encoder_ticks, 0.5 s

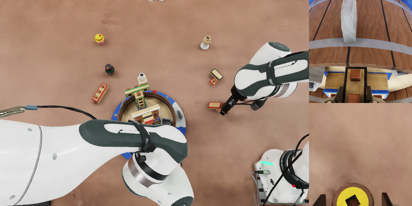R joints -18 4 47 -160 30 149 136, 251 -328 38, -31 17 -93, -67 66 34, 76. L joints -85 22 -8 -119 48 110 37, 144 25 135, 67 25 -70, -36 93 -1, 32. Camera 0 1 849, 32 1 -95, 1 -100 0
1848,2095,2582,231,2385,3741,3593,76,1077,2296,1959,699,2598,3298,2465,32

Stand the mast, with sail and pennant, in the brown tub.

1848,2095,2582,231,2385,3741,3593,76,1080,2297,1967,698,2600,3290,2474,0
